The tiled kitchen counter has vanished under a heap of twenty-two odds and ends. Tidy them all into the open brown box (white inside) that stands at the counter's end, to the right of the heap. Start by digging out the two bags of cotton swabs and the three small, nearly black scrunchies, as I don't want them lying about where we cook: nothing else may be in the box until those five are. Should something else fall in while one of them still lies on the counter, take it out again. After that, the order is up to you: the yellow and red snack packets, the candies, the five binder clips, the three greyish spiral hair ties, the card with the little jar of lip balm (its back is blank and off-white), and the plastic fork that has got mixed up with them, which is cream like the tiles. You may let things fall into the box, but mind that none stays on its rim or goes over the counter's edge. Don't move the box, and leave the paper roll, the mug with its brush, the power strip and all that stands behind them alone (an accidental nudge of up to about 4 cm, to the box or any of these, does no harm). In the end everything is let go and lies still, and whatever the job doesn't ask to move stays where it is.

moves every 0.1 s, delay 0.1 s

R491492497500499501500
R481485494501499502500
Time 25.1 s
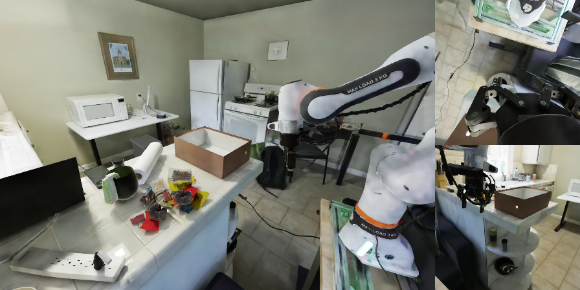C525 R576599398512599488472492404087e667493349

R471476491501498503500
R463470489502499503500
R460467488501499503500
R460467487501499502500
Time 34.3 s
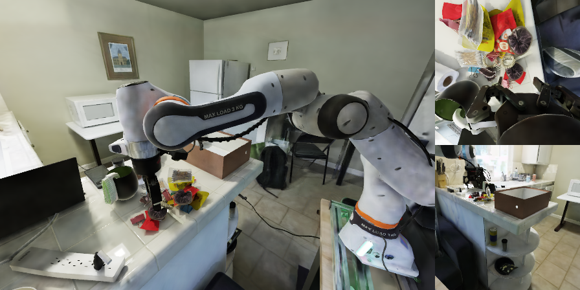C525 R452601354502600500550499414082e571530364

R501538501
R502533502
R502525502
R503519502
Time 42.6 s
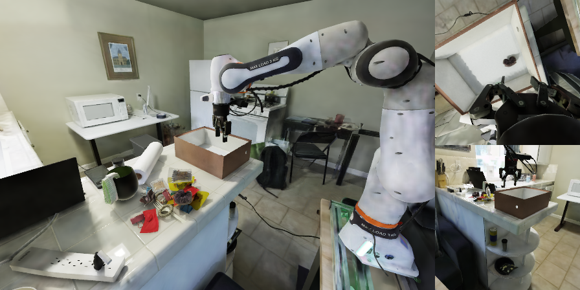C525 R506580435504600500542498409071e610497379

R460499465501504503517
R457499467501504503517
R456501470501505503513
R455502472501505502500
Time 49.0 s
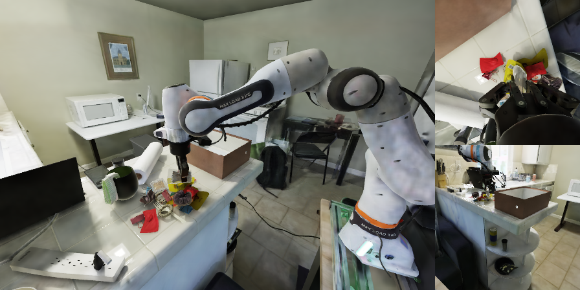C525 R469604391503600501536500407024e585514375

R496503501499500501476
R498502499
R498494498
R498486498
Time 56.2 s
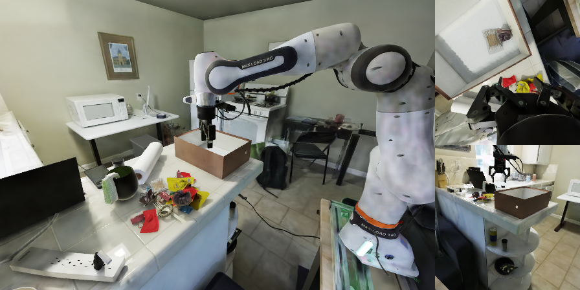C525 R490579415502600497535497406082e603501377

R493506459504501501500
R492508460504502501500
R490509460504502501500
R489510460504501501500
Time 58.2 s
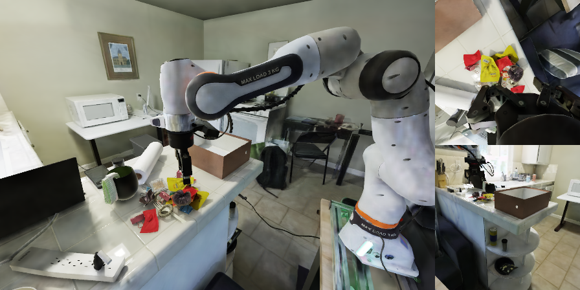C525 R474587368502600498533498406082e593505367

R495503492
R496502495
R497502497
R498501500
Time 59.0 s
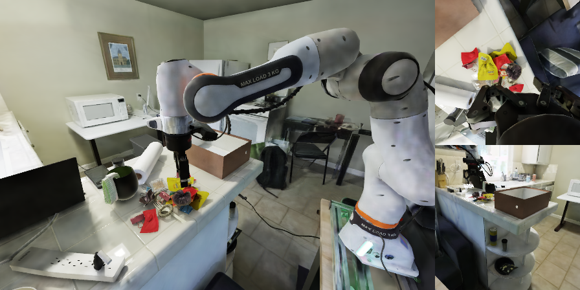C525 R473587366502600500533499406082e592506366

hold
hold
hold
hold
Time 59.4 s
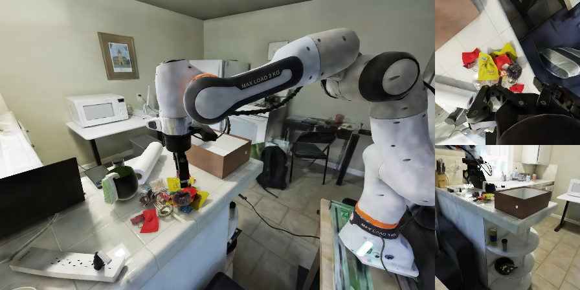C525 R473587365502600501533500406082e592506366

hold
hold
hold
hold
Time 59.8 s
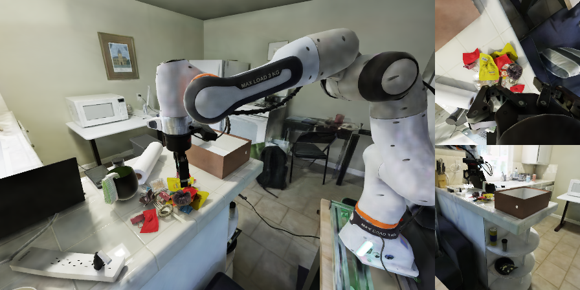C525 R473587366501600501533500405082e592506367

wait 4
R500511499501500501500
R500521498503499501500
R501533497505499502500
R502540497506500502500
R503541497505500501500
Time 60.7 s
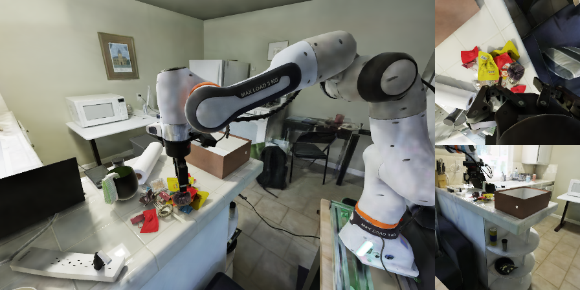C525 R472593366499600503534503406082e591507367

R503539498504501501500
R503532500
R503527502
R503520503
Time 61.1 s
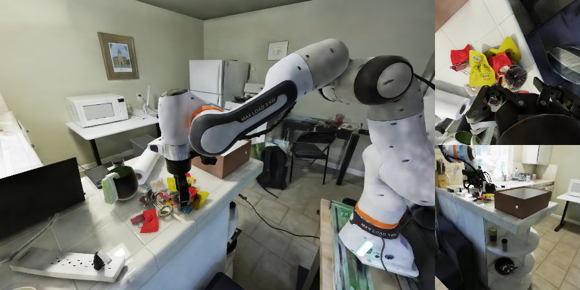C525 R472605364499600506534506406082e590508366

R503515503
R502509503502501500460
R502505503502501500460
R502502503501501500460
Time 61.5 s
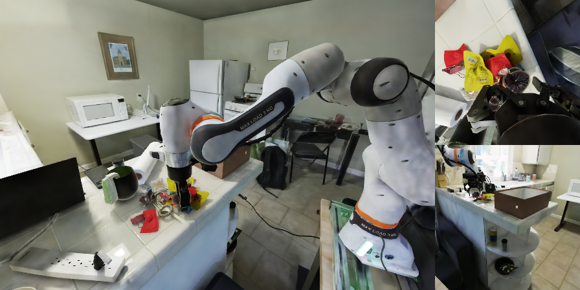C525 R472610365498600506534506406074e588509367

R502501502501501500460
R502501502501500500460
R502501502501500500460
R503501502501500500460
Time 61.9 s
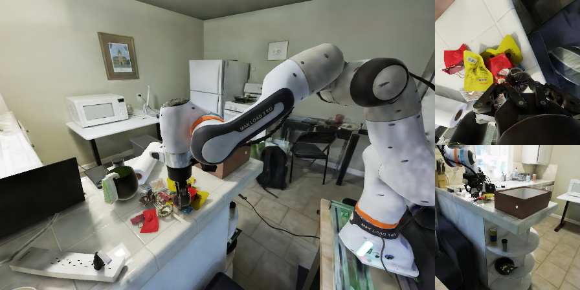C525 R472610365498600506534506406051e588509367

R503501502501500500460
R503500501501500500460
R503499501
R503492500
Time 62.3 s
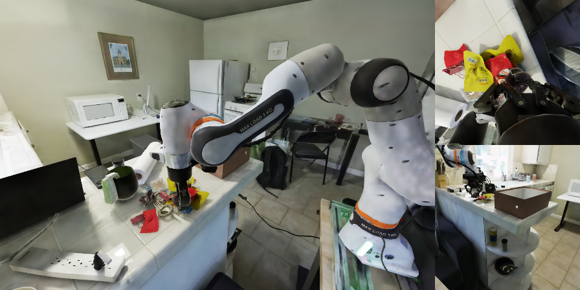C525 R472611365498600507534507406050e588509366

R503485500
R503473500
R504463499
R505451500498501498490
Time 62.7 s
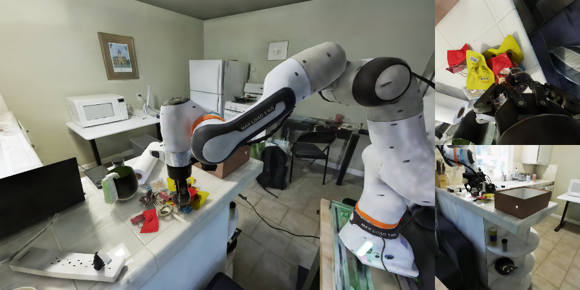C525 R471608365497600508534508406050e589508366

R507442501496500496490
R506439504494500496490
R506439508493499496490
R505450511494499496490
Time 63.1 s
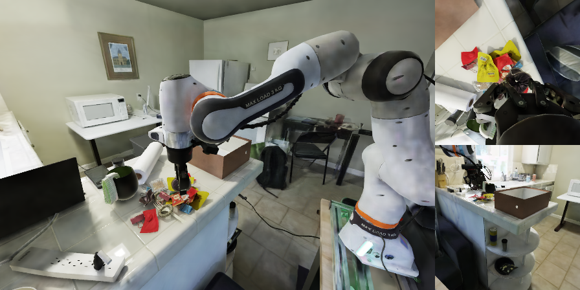C525 R472593366497600506532507405050e593505365

R505460511494498496490
R504476505495498496490
R503487501496498496490
R502493498497498497490
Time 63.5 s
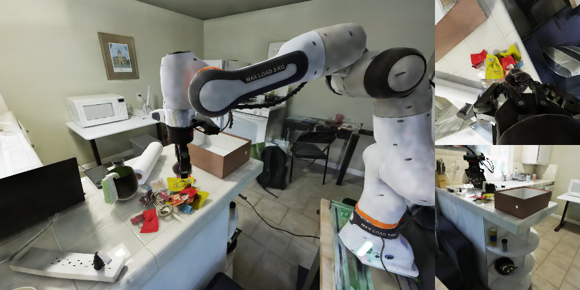C525 R473582370498600504531504405050e595504366

R502495496497498497490
R501495496497498497490
R501495496497498497490
R499496497497498498490
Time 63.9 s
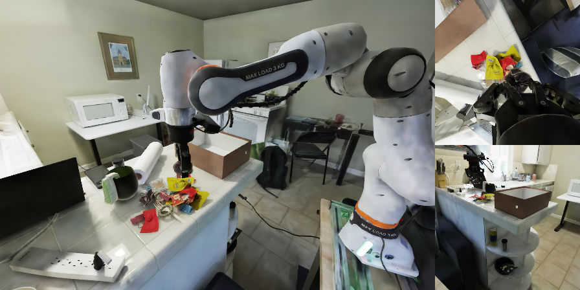C525 R474582370500600503532503405050e595504367

R498498498498498499490
R497501499
R498502500
R498502500
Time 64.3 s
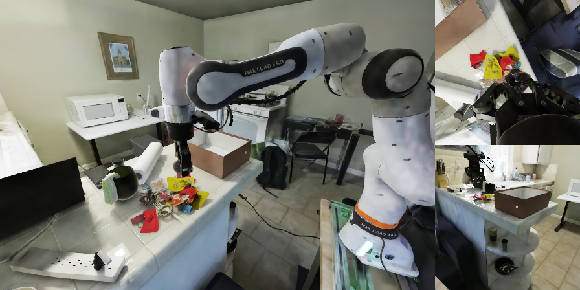C525 R474581369501600501534501406050e594504367

hold
hold
hold
hold
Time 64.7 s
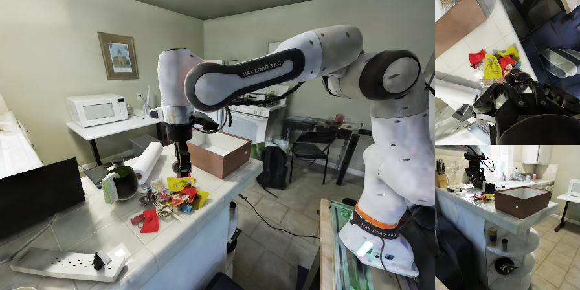C525 R473581369501600501534500406050e593505367

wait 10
R504498512500503500490
R507497524500505500490
R509495537500508500490
R511494544500510500490
R513494546500511500490
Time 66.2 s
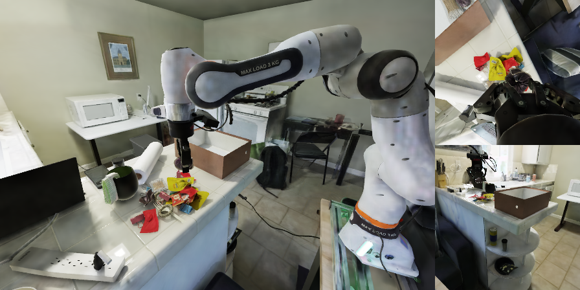C525 R474580374501600501531501405050e594505368

R514495544499512500490
R514495543499512500490
R514496542499513500490
R514496541500514500490
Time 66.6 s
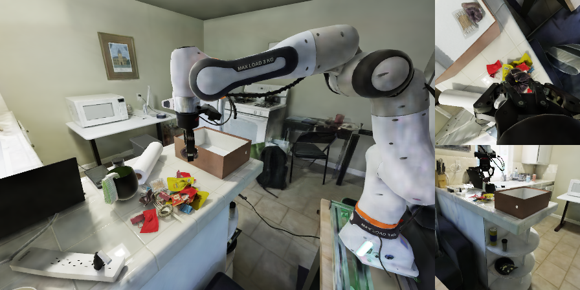C525 R477578391501600501520500402050e596504372

R514496541500515500490
R513496541500515500490
R513495541499515500490
R512496541499515500490
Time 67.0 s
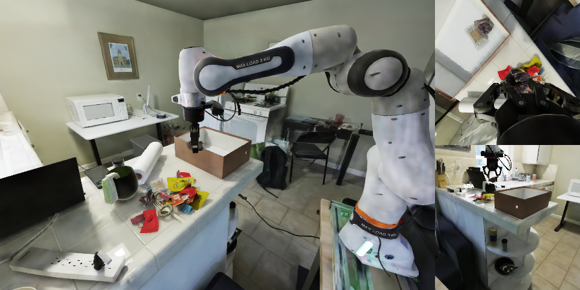C525 R481577405501600501507501400050e597504375

R510496542499515500490
R508496542499515500490
R507498542500515501490
R505500543500515501490
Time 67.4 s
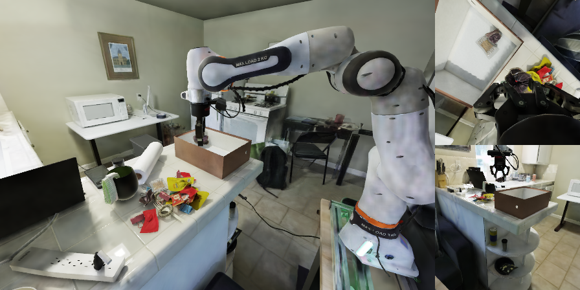C525 R486576419502600501494501400050e598504378

R504503543499515500490
R502506544499515500490
R501508545499514500490
R500511545499513500490
